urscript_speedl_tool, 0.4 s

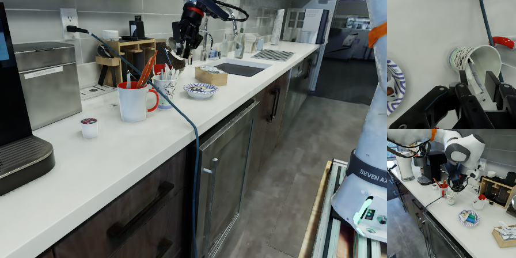R -30 140 950, -19 91 -36, -69 -39 -61, 30. Camera 331, 2 41 91, 100 -5 0

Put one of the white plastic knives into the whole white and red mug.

speedl(in_tool([-0.030, -0.004, 0.006, -0.01, 0.01, 0.00]), a=5)
rq_move(167)
